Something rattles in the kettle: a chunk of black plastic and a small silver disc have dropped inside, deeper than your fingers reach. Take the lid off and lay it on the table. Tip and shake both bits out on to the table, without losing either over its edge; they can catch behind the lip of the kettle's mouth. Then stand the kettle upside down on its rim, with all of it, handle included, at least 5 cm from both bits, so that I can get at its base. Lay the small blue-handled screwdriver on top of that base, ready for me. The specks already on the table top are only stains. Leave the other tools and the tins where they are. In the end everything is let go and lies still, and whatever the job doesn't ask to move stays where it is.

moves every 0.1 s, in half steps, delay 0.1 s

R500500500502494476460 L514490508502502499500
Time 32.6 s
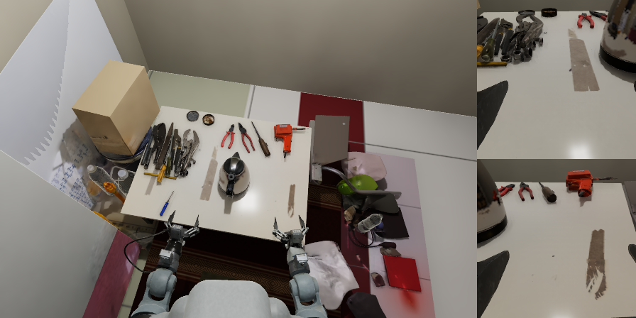C562 R554797338491526596600499510102e575774176 L448796340518525595598500481101e418775179

R500500500505486451460 L530480515506506499500
R496502500505480433460 L544468525510508497500e478518533
R496502498507478423460 L554464529510510497500e474522543
R493500499506482437470 L547468526508510498500
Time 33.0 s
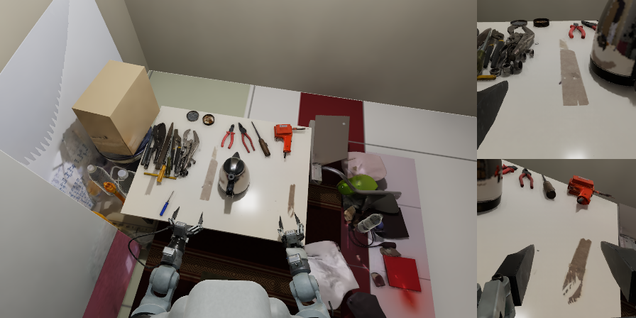C562 R554797338492526596590460518055e586771179 L454792344522520595597500477101e416778183

R493500499506482437482 L545468527508510498500
R495500499508478424494 L551466529510510497500
R495500499507480436500 L546470524508508498500
R493502499506480437500 L547470526508508498500e491520544
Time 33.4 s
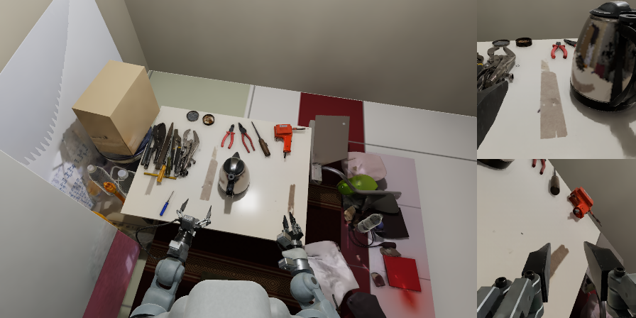C562 R554797338492525596555420525031e602765186 L464785349529514595596500471101e414783191

R497504499507480423500 L552466530510510497500e490522552
R496502500505482435500 L544470525510510497500
R492504498504480434500e535478533 L545472527510510497500
R495500499508476417500e534476536 L552470535510510497500
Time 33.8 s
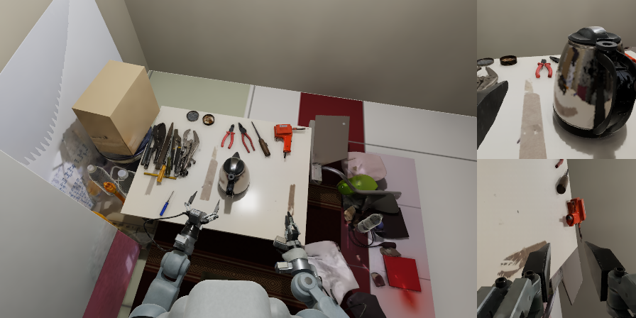C562 R554797338491525596504403526031e614758195 L473778355535507593594500465101e414787200

R497502499505484440500 L539476528508508498500
R497502499504484442500 L537480532503508501500e495516556
R497500499507480427500e521484525 L544482544497510502500e495518576
R496500500506482437500e502498503 L539478540497508502500
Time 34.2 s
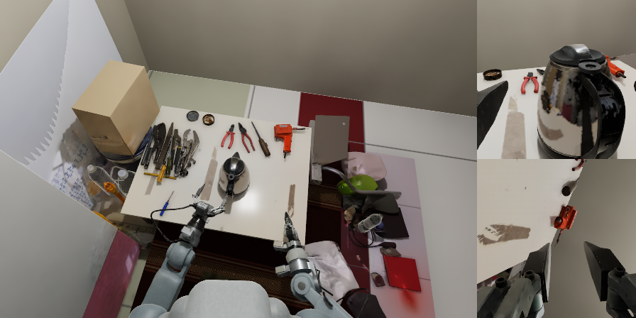C562 R553797338491525596452414518031e621753202 L482774361541504591591500459101e415791210

R499504498504486447500 L532486539496508505500
R500502500505486449500 L529496539493508504500
R497504499504488454500e501500502 L523494540493506504500
R499504498502490462500e494506494 L520496530493504504500
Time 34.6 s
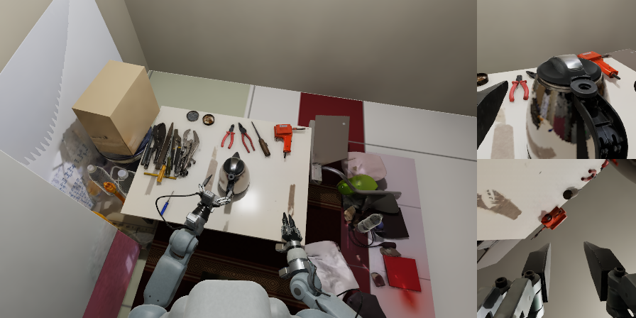C562 R553797338491524597422438508031e622752204 L487772368546508589589501454101e415793223

R503502498500494472500 L516496523495504503500e487498546
R503498501502494476500 L515498519e483494539
R500500500502494478500 L510500517497502502500
R500502500501494481500 L510502513
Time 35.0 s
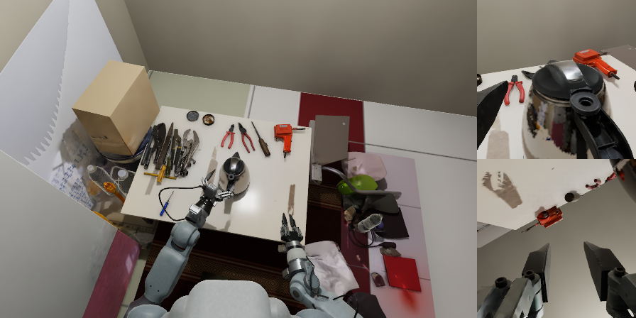C562 R553798338491525596409458502031e622752204 L490771373548512587588501452101e414793232

R497502499502494483500 L508498514498502501500
R500502500502496483500 L510502513497504502500e486494529
R502504499501496481500 L510500513e483492530
R500502500500496488500 L503500510
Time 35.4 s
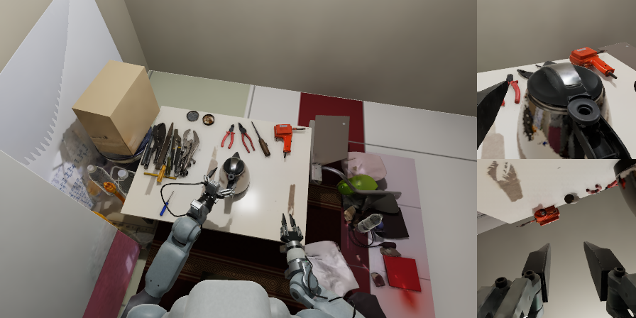C562 R553798338490525596405470498031e623751206 L492771376549515586587500450101e413793237

L504502502
hold
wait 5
L507506512495500503500
L511512524493500504500
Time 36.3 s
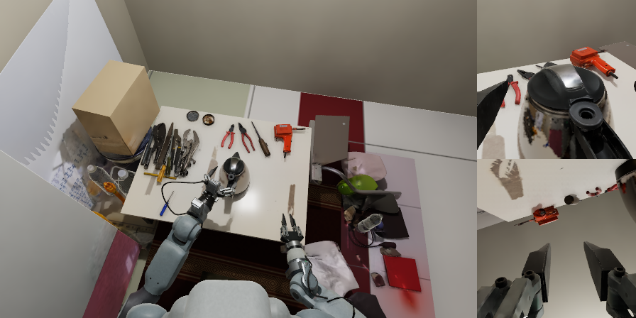C562 R553798338490525596403475497031e624751206 L493772377549517585587501450101e412792240

L516510532493500504500
L516516532491500505500e498492549
L517510530493502504500e491488549
L510510522496502505500
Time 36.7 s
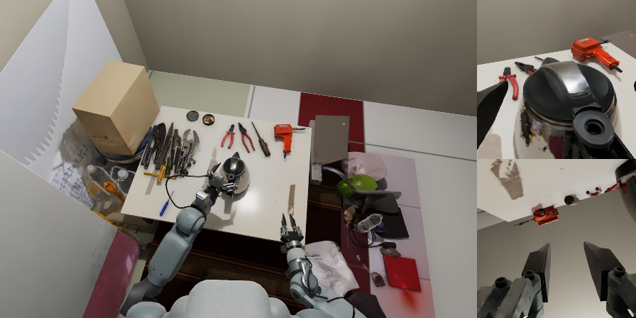C562 R553798338490525596403475497031e624751206 L496775383549523584587500450101e414792248

L508512514
L507514508497500499500
L507514508e481488515
L505510509e474486519
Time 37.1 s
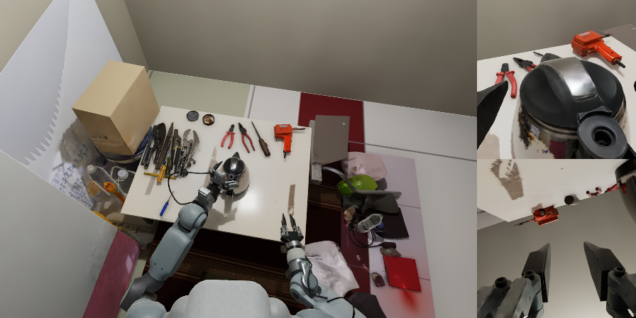C562 R553798338490525596403475497031e624751206 L497777386549526583586500449101e413791252

L502508503
L505508501499500503500
L502510503
L502506503e482488513
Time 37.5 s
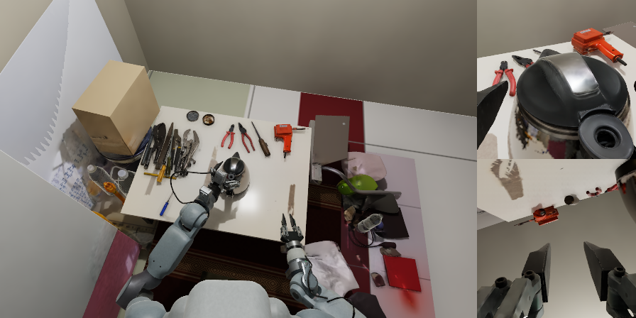C562 R553798338490525596403475497031e624751206 L497780387548527583586501450101e410789254

Le481488511
hold
L503498501499500498494
L501498502499500498494
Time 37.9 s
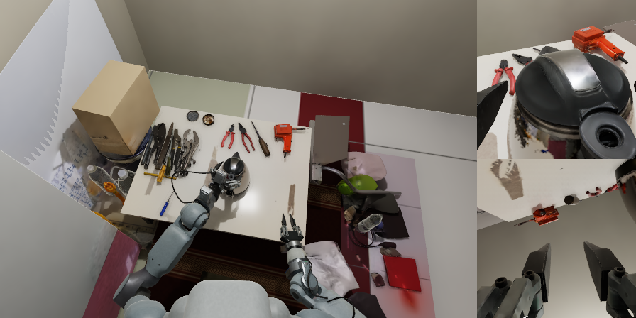C562 R553798338490525596403475497031e624751206 L498780387548527583586501450101e408788255

L500498500500500500488
L500498500500500500488
L502500499500500500488
L500500500500500500489
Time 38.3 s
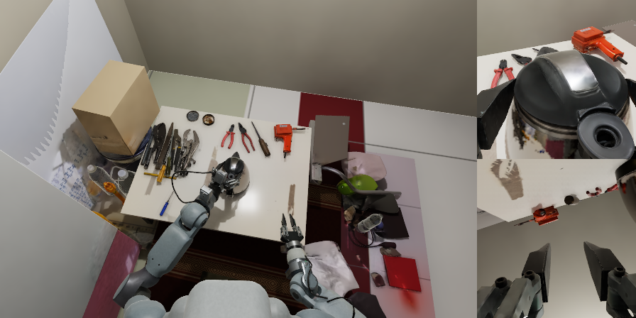C562 R553798338490525596403475497031e624751206 L498780387548527583586500450089e408788255

L500500500500500500490
L500500500500500500494
L500500500500500500494
L500500500500500500494
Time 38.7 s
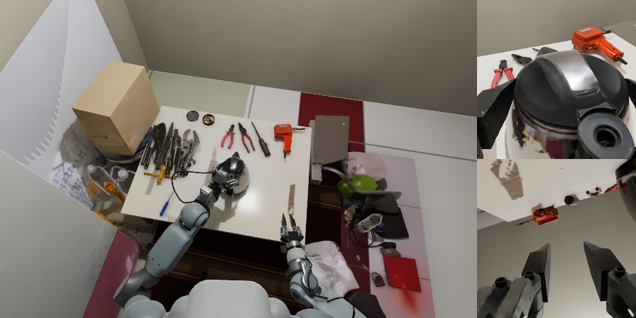C562 R553798338490525596403475497031e624750206 L498780387548527583586500450088e408788255

L500500500500500500504
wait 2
R490498503502494499500 L500488500505498497500
R483496507504486500500 L500476500510496494500
R473494513507474501500 L493466495516494491500
R467494519511466499500 L483458491517492490500e486500476
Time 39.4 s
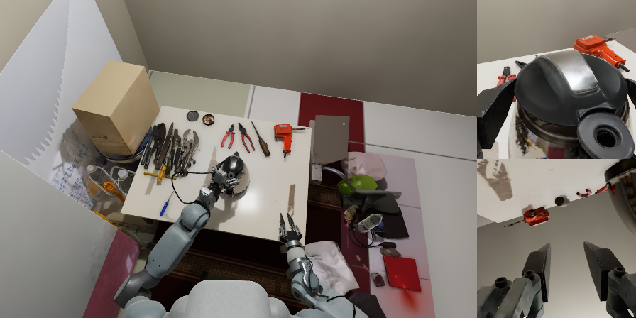C562 R550798338482523595404475488031e625749208 L497777388547521586588501452088e408788254

R474492519511470499500 L460478482512486493500e476498463
R480494518508476498500 L441496474507484496500
R479494516508478498500 L439504470503486498500
R478494515509478500500 L434500473504486500500
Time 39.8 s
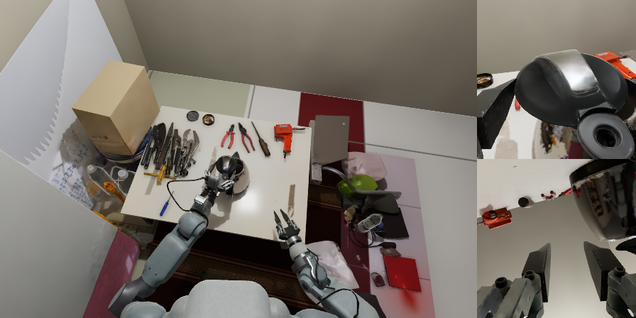C562 R543796341461517591409477465031e628745213 L488773384539513591592501461088e405788246

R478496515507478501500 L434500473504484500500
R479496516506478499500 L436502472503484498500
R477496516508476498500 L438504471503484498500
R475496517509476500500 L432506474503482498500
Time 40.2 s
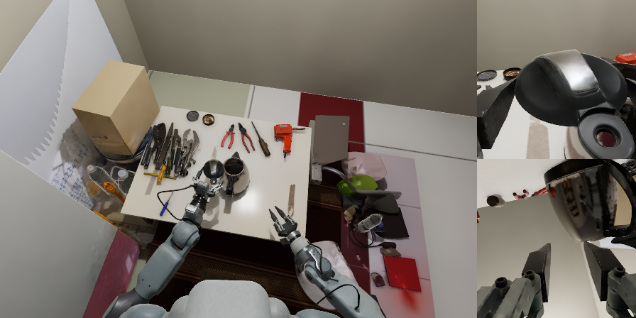C562 R537795344446513583417479449031e628746216 L474774379528510596596501472087e401787236

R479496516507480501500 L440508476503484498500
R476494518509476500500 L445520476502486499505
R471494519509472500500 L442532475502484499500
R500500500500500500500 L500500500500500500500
